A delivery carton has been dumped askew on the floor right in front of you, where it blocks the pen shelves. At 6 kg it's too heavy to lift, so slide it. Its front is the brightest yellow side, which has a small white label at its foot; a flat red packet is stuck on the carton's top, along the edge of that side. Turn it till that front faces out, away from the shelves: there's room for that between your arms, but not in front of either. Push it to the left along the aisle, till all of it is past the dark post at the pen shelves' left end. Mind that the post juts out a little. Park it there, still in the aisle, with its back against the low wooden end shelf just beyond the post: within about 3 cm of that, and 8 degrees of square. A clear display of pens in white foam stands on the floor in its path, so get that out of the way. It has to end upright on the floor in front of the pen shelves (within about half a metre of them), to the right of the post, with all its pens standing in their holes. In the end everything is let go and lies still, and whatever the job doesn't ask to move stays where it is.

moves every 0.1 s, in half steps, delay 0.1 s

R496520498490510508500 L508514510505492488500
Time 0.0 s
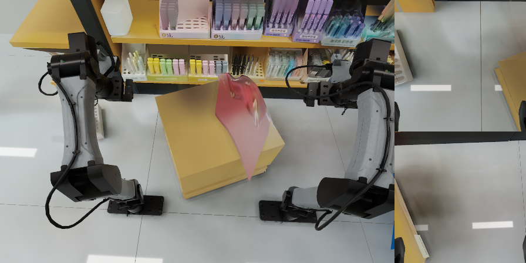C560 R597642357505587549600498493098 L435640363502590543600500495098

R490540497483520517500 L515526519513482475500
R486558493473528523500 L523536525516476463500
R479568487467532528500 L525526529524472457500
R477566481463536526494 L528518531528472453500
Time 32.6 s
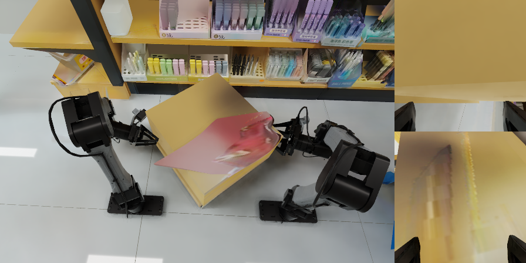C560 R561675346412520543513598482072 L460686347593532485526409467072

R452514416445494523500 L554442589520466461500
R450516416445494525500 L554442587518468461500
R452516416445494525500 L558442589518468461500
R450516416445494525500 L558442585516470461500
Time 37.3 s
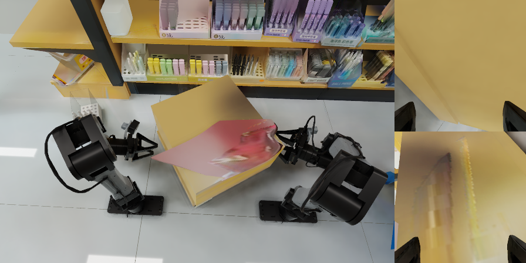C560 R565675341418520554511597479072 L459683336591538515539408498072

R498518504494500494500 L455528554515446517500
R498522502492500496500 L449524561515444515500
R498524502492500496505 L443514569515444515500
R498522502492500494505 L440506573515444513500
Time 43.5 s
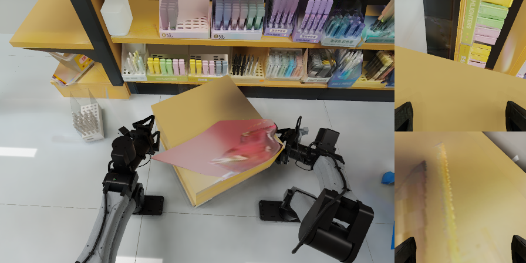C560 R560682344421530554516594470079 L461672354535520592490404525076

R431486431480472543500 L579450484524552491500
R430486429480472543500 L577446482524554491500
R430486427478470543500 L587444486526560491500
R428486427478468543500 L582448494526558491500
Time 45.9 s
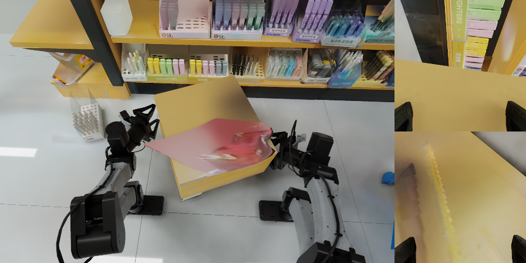C560 R556682340432542560515588456079 L460674367550514586497402518077

R416492412458460540500 L591448477524566495500
R416492412458458540500 L589446488526566495500
R416490412458458540500 L591444485526564495500
R420490412458460538500 L605442481526570495500
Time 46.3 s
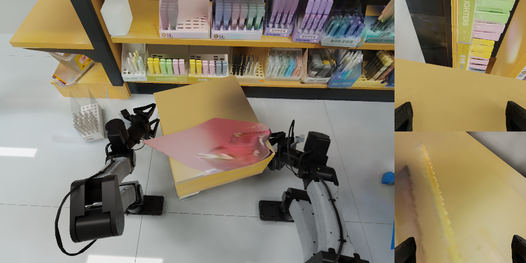C560 R554682339434546559515586451079 L459675369552514584498402518077

R420488412460460538500 L602440491530568497500
R422488414460460538500 L607440481528572495500
R422486416460460538500 L601430485532572494500
R424486418462460536500 L599428475532570494500
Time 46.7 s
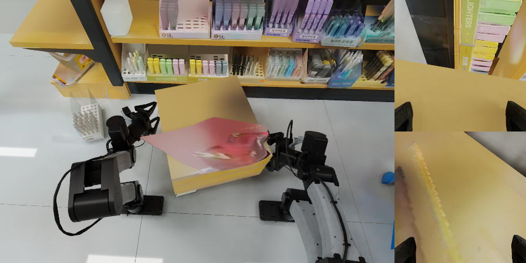C560 R552683338434549557514582445079 L459678374554516583498402520077

R424484420464460536500 L611426468532576494500
R424484418462460536500 L601428475532574494500
R424482420464462536500 L604430467530576495500
R424480422464462536500 L601430471532574494500
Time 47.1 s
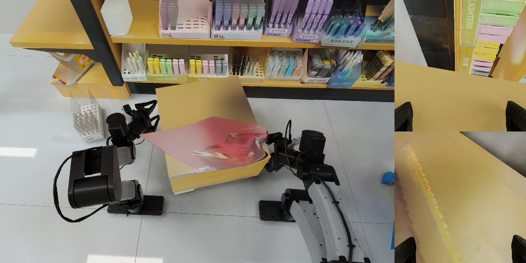C560 R552683338436553556513579439079 L460678377557514581499402517077

R424480424466462536500 L596434465530572495500
R424478426468462534500 L594438461528570495500
R422476426468462536500 L596438463528572495500
R422476428468460536500 L594440463526570495500
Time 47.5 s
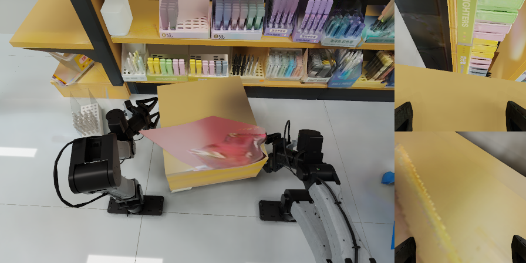C560 R550683337437556554511575434079 L460677380562511578500401514077

R424474430470462534500 L594444459524570495500
R425472432472462533500 L592446459524568495500
R423470434472462533500 L592450459522568495500
R423468436474462535500 L590452457520568495500
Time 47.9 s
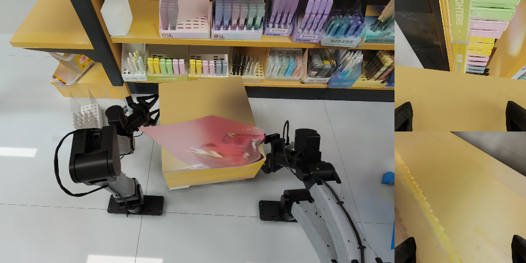C560 R549683336439560552509570430079 L461676382566509575500401511077

R421468438474460535500 L590456457520566497500
R421466440476460535500 L590458457518566497500
R421464442478462535500 L588460458518564497500
R419462444480462537500 L588462458516564497500
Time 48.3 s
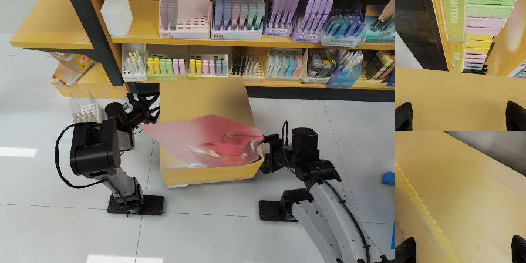C560 R548683335440563550507566425079 L462675385570507571501400509077

R419460446482462537500 L588466458516564497500
R417458448484462537500 L588468458514562497500
R417456450486462537500 L588470458514562495500
R416452452486462537500 L586472456512560495500
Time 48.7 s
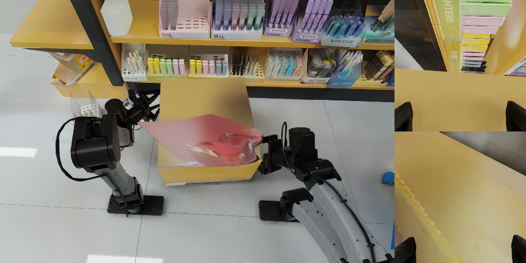C560 R547683334441565549504563422079 L462675387573505568501400506077

R416450456488462539500 L586476456510560496500
R416446458492462538500 L586478456508560498500
R414442462494464538500 L588480456506560498500
R412438466498464538500 L588482458504558498500
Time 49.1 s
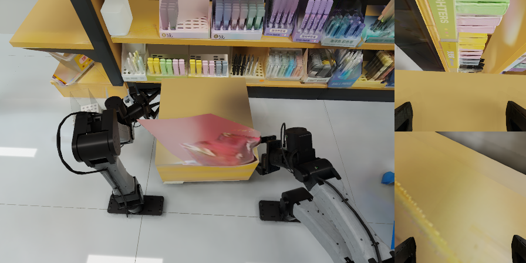C560 R546684333442566547502559419079 L463674389576503565501400504077

R412434470500464540500 L588486456504558498500
R411430472504464542500 L588490456502558496500
R409426474506464542500 L588492458500556496500
R409424478508464542500 L590494457500556496500
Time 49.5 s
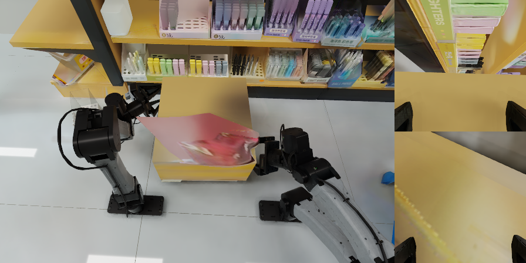C560 R544684333443568547499557418079 L463673392578502562501400502077

R407420479512464543500 L586496462496550496500
R405418481514462543500 L585500468494544496500
R407420479514460543500 L585500468494542496500
R409422474514458541500 L585500468494540496500
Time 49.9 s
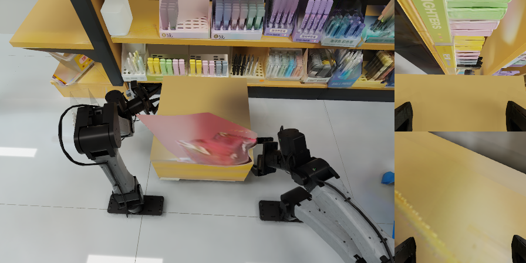C560 R543684332444568547497555417079 L463673394580502560501400502077

R425436480512464535500 L567500473496530498500
R437448483509468528500 L555500477496524498500
R445456485507472524500 L545500482496520498500
R445456485507472524500 L545500482496520498500
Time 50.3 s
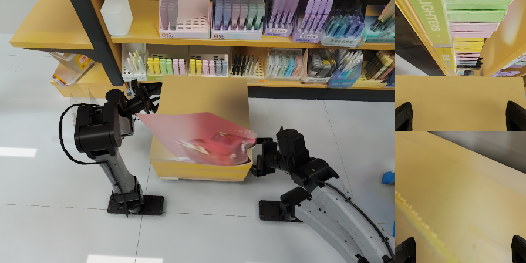C560 R543684332444568547496555416079 L464673395580502560501400502077

R451462488507476522500 L537500486496516498500
R457466490507478518500 L532500490496512498500
R462468492507480516500 L526500493496508498500
R466472494507484514500 L520500497496506498500
R470474495507486512500 L516500499498504498500
R474478499504488510500 L510500500498502498500
R478480501504490508500 L506500502498500498500
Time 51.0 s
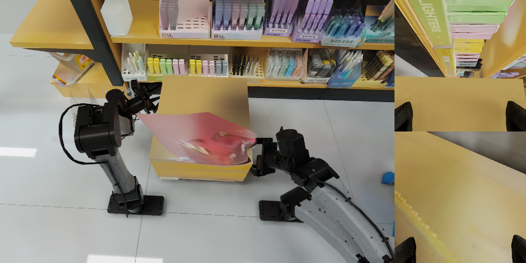C560 R543684332445568548496555417079 L463673395579502561500400502077

R478480501504490508500 L506500502
R478480501504490508500 L506500502
R478480501504490508500 L506500502
R478480501504490508500 L508500502
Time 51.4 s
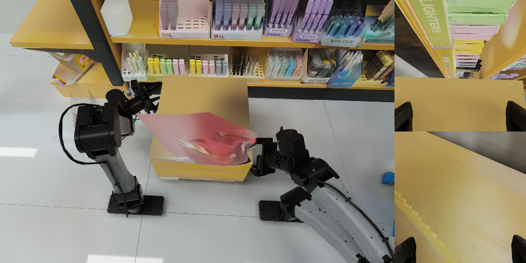C560 R543684332445568548496555417079 L463673395579502561500400503077

R478480501504490508500 L508500502
R500500500500500500500 L500500500500500500500
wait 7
R515502513506500500500 L473502511502494510500
R529504529514500499500 L445504521505486518500
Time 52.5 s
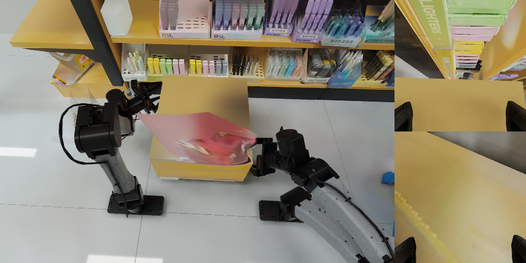C560 R543684332444568547497555417079 L463673395579502562500400503077

R536504546524500499500 L423504526505480530500
R539504560534500496500 L411504524504474540500
R533498564542496496500 L417500514504476546500
R531494569546496496500 L422502506500476550500
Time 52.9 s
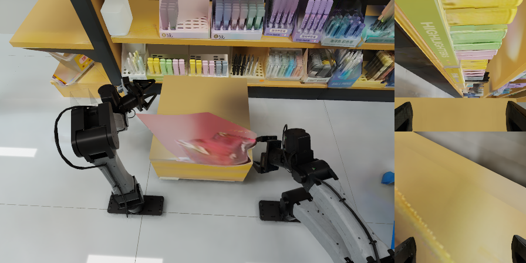C560 R548686338444563554495562422079 L452672400572510569515401499077

R527488569548494496500 L424510496494478550507
R523482567550492496500 L425512488491478553507
R519476565552492495505 L429508478487482553509
R515472561552490497505 L430502469485484555505
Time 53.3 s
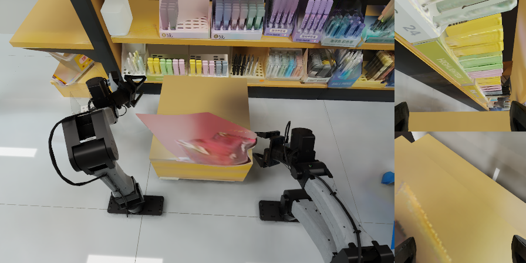C560 R552688346443554562497574433081 L442670400559526576538408502085

R509466558552488499500 L430498465483486555507
R507462556550488502500 L428496462483486555505
R502456550550486502500 L424496460481486553506
R500450546550486504500 L422494456479486553500
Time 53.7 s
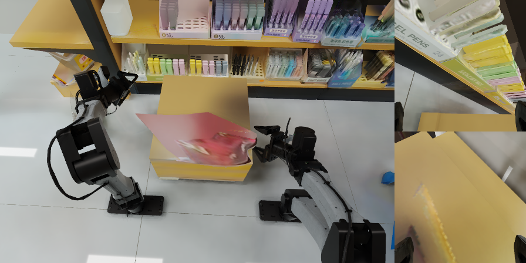C560 R552688352437542565499584445083 L432666398545543578560421509093

R498448542550486504500 L416490456479486553505
R498448538548486504500 L412488456479488553500
R498446534548488504500 L406490455479488553500
R500448532546488504500 L404494455477490553500
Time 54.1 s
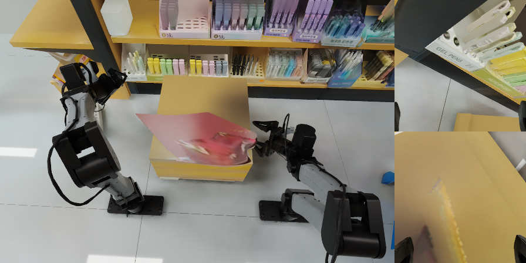C560 R550685356429529564500591458083 L419661395527557578577439518098

R503456524538494500500 L430504459480492539500
R505456522536496500500 L432510459478494535500
R505458520538496500500 L426518456474496535500
R507470518530498501500 L432514461478496531500
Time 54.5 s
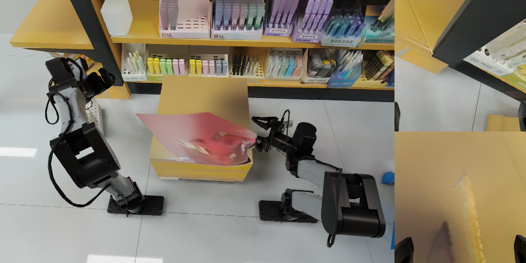C560 R548681359424519562500596471083 L408659391512566575587456524098

R509472516530498501500 L426516458476496533500
R509464516534498500500 L426520454472498533500
R511470515530500501500 L434520457473498529500
R511470513530500499500 L430524453471500529500
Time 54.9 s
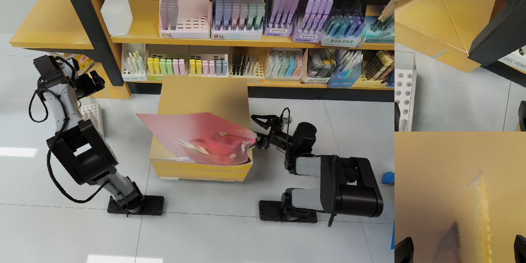C560 R548679360421512559500598481083 L397659388500572569592473529098

R511468511532500498500 L435530449471502527500
R511472511530500499500 L435530449471502525500
R511476511526502499500 L448538455475502521500
R511474511524504499500 L464538462479502517500
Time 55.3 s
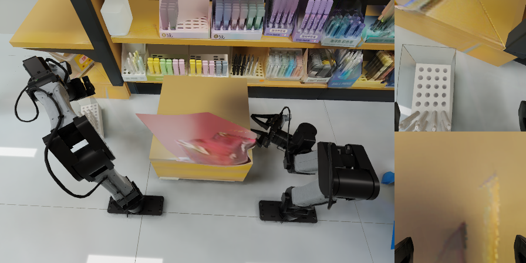C560 R547678360418506557501600491083 L388662383491578562595488530098

R509474512522506499500 L472538469481502513500
R509480512518508499500 L479540471482502509500
R511484511516508499500 L481542471484500505500
R511486513514508499500 L483542473486500503500
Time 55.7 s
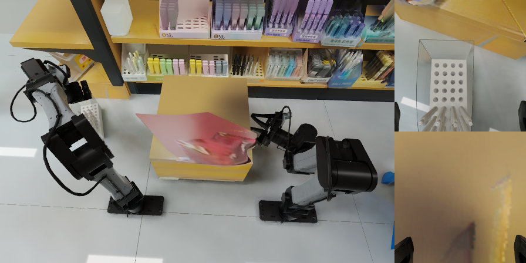C560 R547676360417502556502600498083 L386665382487581558596495529098

R511488511512508499500 L483538475488500503500
R511488511510508500500 L483534479488500505500
R511488511510508500500 L485534479488500505500
R511492511508508500500 L487530479490498502500
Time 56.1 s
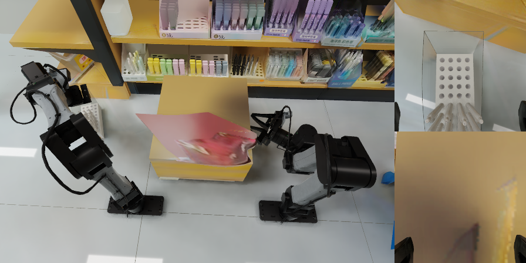C560 R547675360417501556502600501083 L384668381486582556596498528098

R511492511508510500500 L489526481492498500500
R511492511506510500500 L491522480492498500500
R511494511506508500500 L493520482492498500500
R508496510504508500500 L495520482492498498500
